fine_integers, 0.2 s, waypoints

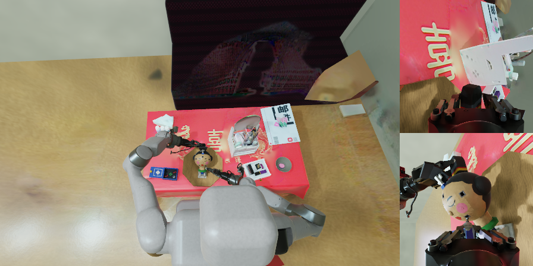R 375 -5 151, 46 78 -43, -8 -44 -89, 15. L 538 21 152, 0 -83 -55, -20 -54 82, 41. Camera 37 33 1491, 41 0 -91, -3 -100 -2
37522,-484,15138,-20035,3833,-4437,1519,53774,2052,15234,21452,-2179,1124,4107

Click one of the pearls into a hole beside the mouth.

38176,-491,15035,-20054,3826,-4472,794,53946,2289,15136,21514,-2170,1158,3732
